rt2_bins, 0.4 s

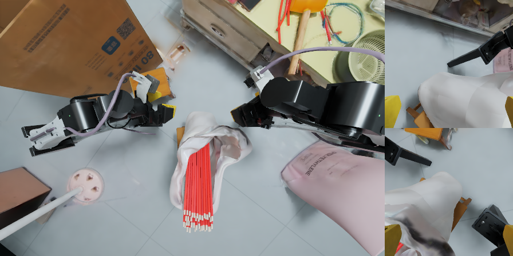R 48 -147 708, 15 42 -89, 54 -79 -28, 94. L 61 122 663, 25 -72 -65, -54 -66 52, 94. Camera -3 -1 1176, -6 5 -100, 0 -100 -5

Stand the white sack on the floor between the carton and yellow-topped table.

0 89 129 116 120 141 152 0 60 125 154 152 202 115 0
